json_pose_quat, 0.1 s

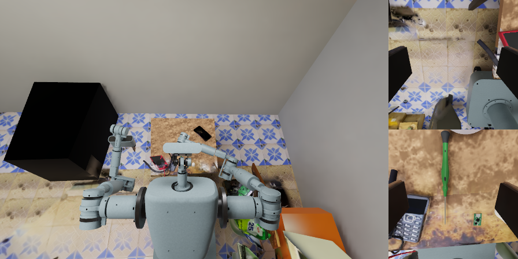R 457 30 79, 17 -1 -99, -3 -100 1, 88. L 455 419 203, 2 0 -100, 4 -100 0, 88. Camera -134 -33 1491, 51 -2 -86, 0 -100 2
{"right": {"position": [0.457, 0.030, 0.079], "rotation": [0.006, 0.996, -0.013, 0.085], "gripper": 0.088}, "left": {"position": [0.455, 0.419, 0.203], "rotation": [0.001, -1.000, -0.020, -0.012], "gripper": 0.088}}

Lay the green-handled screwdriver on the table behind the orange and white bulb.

{"right": {"position": [0.458, 0.032, 0.077], "rotation": [0.005, 0.996, -0.015, 0.086], "gripper": 0.087}, "left": {"position": [0.455, 0.421, 0.205]}}
